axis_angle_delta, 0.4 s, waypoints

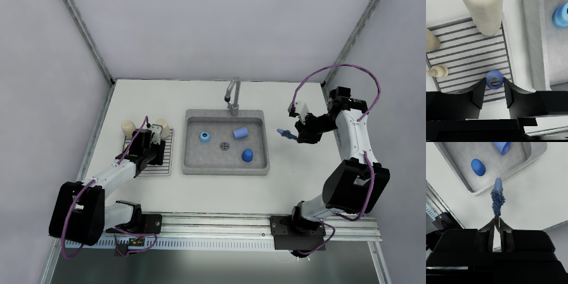R 287 -311 183, 25 49 -84, 88 -47 -1, 11. L 274 252 48, 65 -13 -75, -18 -98 1, 43. Camera -169 15 931, 50 0 -86, 1 -100 1

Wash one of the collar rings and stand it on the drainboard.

right position: -0.1 0.0 0.0; rotation: 0.03 0.42 0.91 0.5; gripper: 0.0
left position: -0.6 0.2 -0.6; rotation: 0.20 0.98 0.11 1.2; gripper: 0.0
